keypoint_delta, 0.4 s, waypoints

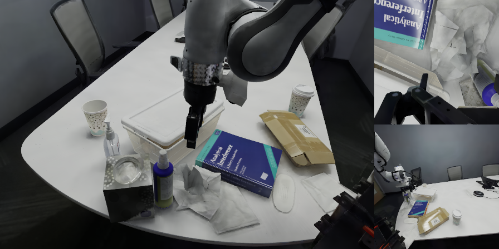R 39 400 498, -2 100 2, -22 2 -98, 85. Camera 589, 3 59 81, 100 -5 0

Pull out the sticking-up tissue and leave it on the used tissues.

R511494495502503490507498498
